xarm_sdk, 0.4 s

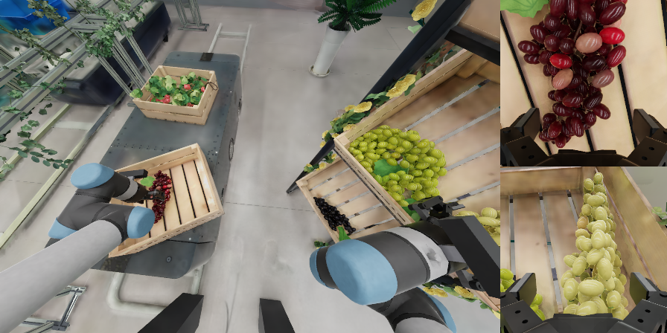R 496 -505 467, 28 -95 -13, -96 -28 -4, 85. L 547 380 118, -2 2 -100, 25 -97 -2, 85. Camera 449 -77 763, 43 4 -90, 10 -100 0
right.set_servo_cartesian([496.1, -505.4, 466.9, -163.7, -82.1, -89.8])
right.set_gripper_position(847)
left.set_servo_cartesian([546.8, 380.2, 118.0, -178.7, 1.0, 14.2])
left.set_gripper_position(849)

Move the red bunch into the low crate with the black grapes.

right.set_servo_cartesian([496.2, -505.4, 466.8, -163.9, -82.0, -89.6])
right.set_gripper_position(848)
left.set_servo_cartesian([547.0, 388.5, 95.8, -178.7, 1.0, 13.4])
left.set_gripper_position(850)
